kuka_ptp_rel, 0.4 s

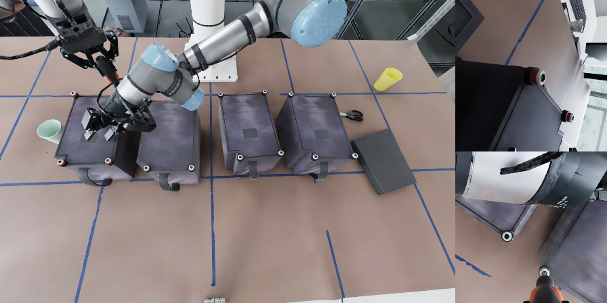R joints 42 -72 136 -120 120 25, 341 -299 280, -4 0 -100, 51 -86 -2, 34. L joints -23 -170 -35 -163 -90 -117, 517 -334 192, 38 -73 -57, 37 -44 82, 55. Camera 807 9 705, -40 7 -91, 6 100 5

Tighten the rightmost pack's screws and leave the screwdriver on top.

R: PTP_REL {A1 -0.26, A2 -2.17, A3 0.77, A4 4.07, A5 -1.12, A6 40.60}
R: GRIP(9.9)
L: GRIP(55.7)
